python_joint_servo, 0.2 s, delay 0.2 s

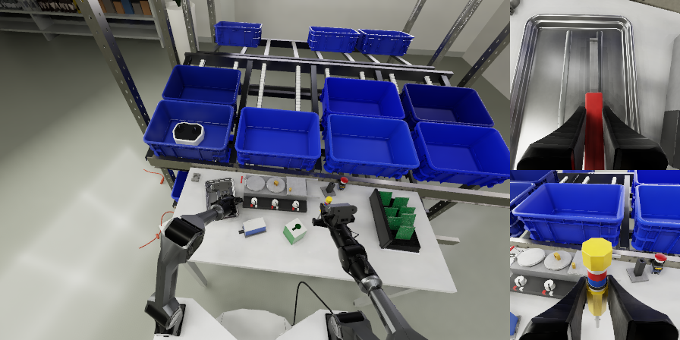R joints 9 63 -34 -2 -5 4, 349 -235 241, 93 16 -34, 17 -99 -1, 20. L joints -28 117 -73 57 30 -90, 469 166 28, 57 17 -80, 27 -96 -1, 18. Camera -57 22 953, 62 1 -79, 6 -100 3
right.servo_j([0.157, 1.094, -0.599, -0.033, -0.095, 0.062])
right.gripper.move(0.020)
left.servo_j([-0.486, 2.040, -1.270, 0.990, 0.522, -1.579])
left.gripper.move(0.018)

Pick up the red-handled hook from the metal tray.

right.gripper.move(0.000)
left.servo_j([-0.442, 1.839, -1.312, 0.643, 0.553, -1.041])
left.gripper.move(0.000)
